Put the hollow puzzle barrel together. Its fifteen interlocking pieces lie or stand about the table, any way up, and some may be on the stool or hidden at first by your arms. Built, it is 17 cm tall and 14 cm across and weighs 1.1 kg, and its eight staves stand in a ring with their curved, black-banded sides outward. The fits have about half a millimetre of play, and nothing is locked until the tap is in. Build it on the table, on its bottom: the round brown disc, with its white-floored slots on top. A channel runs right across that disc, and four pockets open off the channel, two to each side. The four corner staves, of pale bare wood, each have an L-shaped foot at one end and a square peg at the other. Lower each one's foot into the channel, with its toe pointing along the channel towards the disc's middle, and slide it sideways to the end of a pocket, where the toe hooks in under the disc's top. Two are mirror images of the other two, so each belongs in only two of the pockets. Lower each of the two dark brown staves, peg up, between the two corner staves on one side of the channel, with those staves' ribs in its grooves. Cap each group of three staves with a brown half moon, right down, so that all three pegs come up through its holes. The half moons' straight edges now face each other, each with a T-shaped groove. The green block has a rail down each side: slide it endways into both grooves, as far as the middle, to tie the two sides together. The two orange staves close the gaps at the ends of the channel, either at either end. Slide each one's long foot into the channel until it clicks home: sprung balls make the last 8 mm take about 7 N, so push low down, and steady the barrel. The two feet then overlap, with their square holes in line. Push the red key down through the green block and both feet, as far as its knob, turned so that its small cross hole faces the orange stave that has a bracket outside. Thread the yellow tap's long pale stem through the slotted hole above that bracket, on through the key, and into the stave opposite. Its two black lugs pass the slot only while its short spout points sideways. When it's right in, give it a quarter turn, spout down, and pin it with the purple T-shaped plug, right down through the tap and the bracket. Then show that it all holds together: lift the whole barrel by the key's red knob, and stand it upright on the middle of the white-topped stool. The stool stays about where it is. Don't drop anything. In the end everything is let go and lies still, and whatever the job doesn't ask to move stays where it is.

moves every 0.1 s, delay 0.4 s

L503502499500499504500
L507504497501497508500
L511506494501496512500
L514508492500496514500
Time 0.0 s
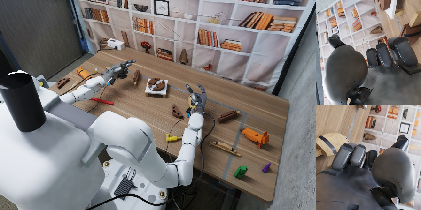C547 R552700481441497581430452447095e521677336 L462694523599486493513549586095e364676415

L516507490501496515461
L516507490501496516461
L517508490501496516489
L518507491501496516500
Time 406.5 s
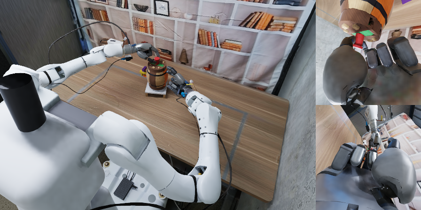C547 R516654460420470551498415448048e538660317 L500676512563570468544501590020e373653445

hold
L498503500
L497504499
L496505498
L497505497
L498504498
L500504498
L500504499
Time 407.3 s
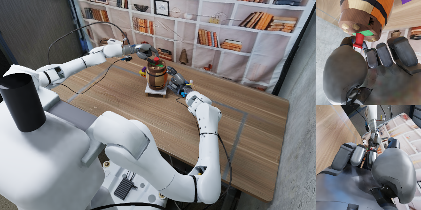C547 R516654460420470551498415448048e538660317 L499677512563571468544502590020e373653444

L500505499
L501506498
L501506498
L501505498
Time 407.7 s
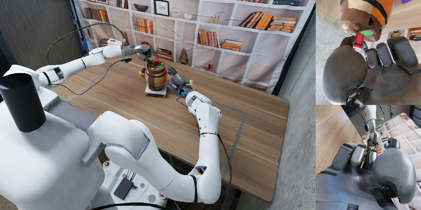C547 R516654460420470551498415448048e538660317 L498679512564570468544501590020e372654444

L501505497
L501504497
L501504497
L501504497
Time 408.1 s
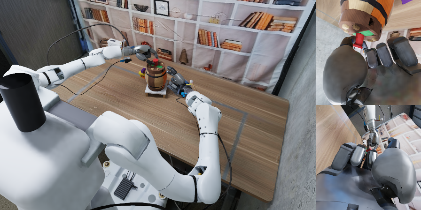C547 R516654460420470551498415448048e538660317 L498679512564570468544501590020e372654444

L501504497
L501504498
L501504498
L500503499
L500503499
L500503499
L500503500
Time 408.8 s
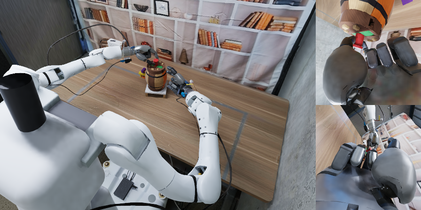C547 R516654460420470551498415448048e538660317 L498680512564570468544501590020e372654444

L500502500
L500502500
L499502500
L499502500
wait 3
L499501500500500501538
L499501500500500501538
L500501500500500500527
L499502502500499500505
L499502501
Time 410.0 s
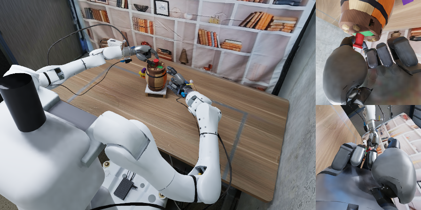C547 R516654460420470551498415448048e538660317 L499680512564570468544501590022e373654444

hold
hold
hold
hold
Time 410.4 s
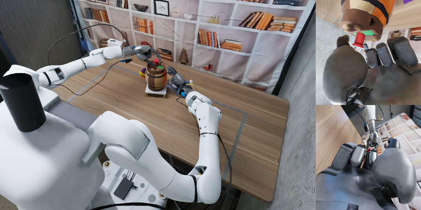C547 R516654460420470551498415448048e538660317 L499679511564570468544501590052e373654444

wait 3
L492496504
L485492508
L482485511
L482480510
L483475509
L484471509
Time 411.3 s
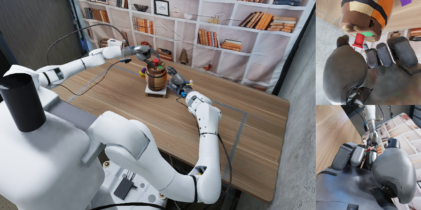C547 R516654460420470551498415448048e538660317 L496679513563570468544501590052e371653444

L485471509
L486472509
L487475508
L488477508
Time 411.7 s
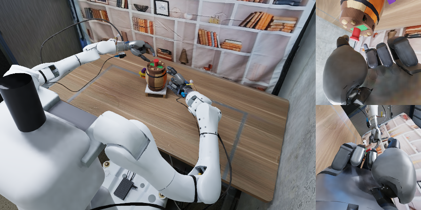C547 R516654460420470551498415448048e538660317 L489671516563570468544502590052e367650445

L493486505
L498493503
L500497500
L500498500
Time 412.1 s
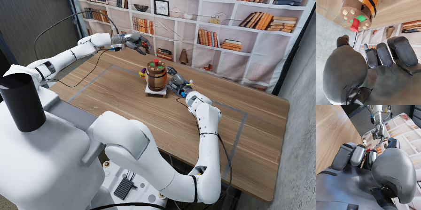C547 R516654460420470551498415448048e538660317 L483662519563570468544501590052e364647446

hold
hold
hold
hold
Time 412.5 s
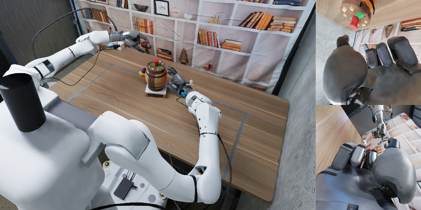C547 R516654460420470551498415448048e538660317 L483661519564570468544501590052e363646446

hold
hold
hold
hold
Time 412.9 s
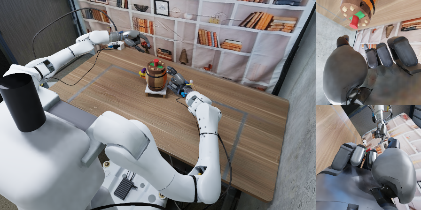C547 R516654460420470551498415448048e538660317 L483661519564570468544501590052e363646446

hold
hold
hold
hold
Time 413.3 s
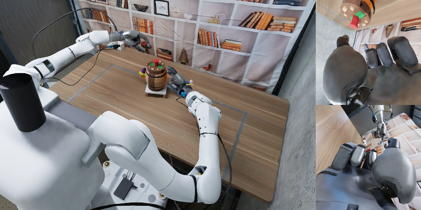C547 R516654460420470551498415448048e538660317 L483660519564570468544501590052e363646446

hold
hold
hold
hold
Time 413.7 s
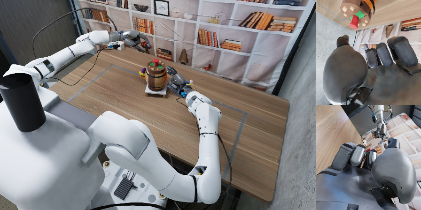C547 R516654460420470551499415448048e538660317 L483660519564570468544501590052e363646446

done
